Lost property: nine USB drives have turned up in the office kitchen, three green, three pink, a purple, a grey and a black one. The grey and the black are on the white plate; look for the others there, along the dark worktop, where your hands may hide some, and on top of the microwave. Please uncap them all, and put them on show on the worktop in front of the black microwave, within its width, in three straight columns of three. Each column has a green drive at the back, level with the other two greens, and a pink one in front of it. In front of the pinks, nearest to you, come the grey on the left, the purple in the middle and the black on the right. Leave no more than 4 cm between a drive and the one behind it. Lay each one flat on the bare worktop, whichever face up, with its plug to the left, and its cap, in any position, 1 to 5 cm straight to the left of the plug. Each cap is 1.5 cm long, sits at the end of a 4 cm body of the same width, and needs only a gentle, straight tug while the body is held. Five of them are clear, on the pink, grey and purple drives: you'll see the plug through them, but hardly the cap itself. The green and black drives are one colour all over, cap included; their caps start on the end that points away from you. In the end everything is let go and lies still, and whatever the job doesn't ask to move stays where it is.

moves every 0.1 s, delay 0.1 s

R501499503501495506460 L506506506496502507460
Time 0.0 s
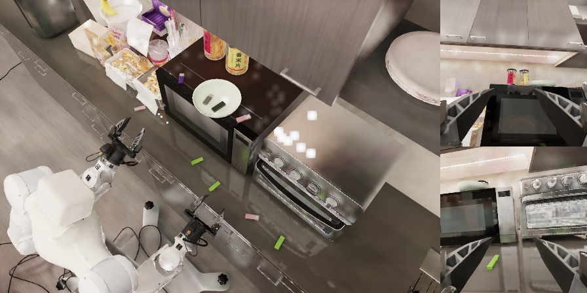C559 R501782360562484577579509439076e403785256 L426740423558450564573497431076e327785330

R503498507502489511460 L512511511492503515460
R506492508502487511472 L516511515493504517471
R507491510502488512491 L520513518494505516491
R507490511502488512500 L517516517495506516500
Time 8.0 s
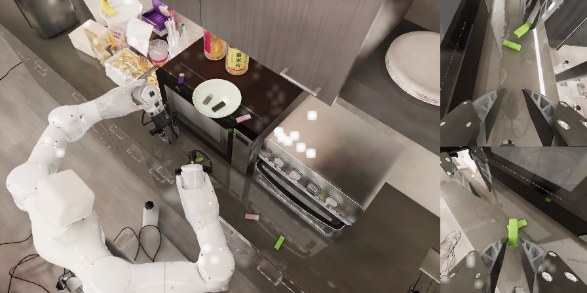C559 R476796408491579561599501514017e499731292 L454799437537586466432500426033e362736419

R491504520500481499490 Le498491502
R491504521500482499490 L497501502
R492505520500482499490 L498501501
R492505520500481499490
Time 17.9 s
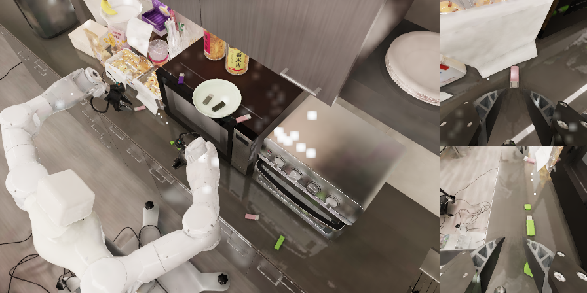C559 R458799418457582539567500574032e491723317 L399802489550585516530501405032e325728413

L503507500
L503506500
L502507500
L503508500
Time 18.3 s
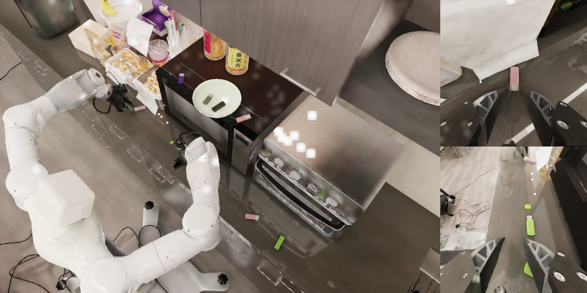C559 R458799418457582539567500574032e491723317 L401805489549586515530500404032e328729414

L503506500
L503506500
L502504500500501500467
L500502499500501500467
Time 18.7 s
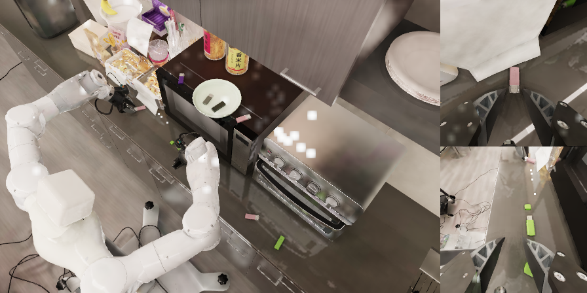C559 R458799418457582539567500574032e491723317 L402806489549586515529500404018e329730414

L499501499500500500483
L499501499500500500483
L500501499500500500483
hold
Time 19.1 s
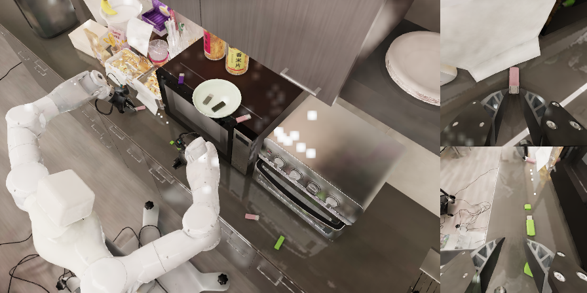C559 R458799418457582539567500574032e491723317 L402806489549586515529500404018e328730414

hold
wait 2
L496492496500502501490
R500501501 L493483493
L503481486500506501490
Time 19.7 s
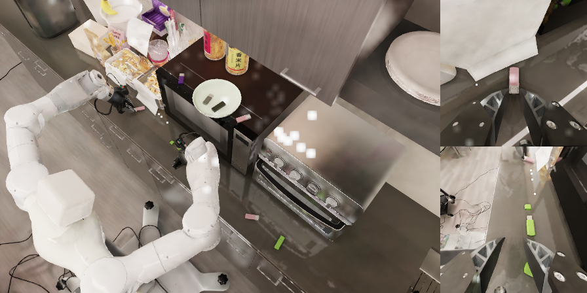C559 R458800418457582539567500574032e491723317 L400803487549586514528500404018e327729414

L513484477500511502490
L520488473500513502490
L520492474500512502490
L521494474500512502490
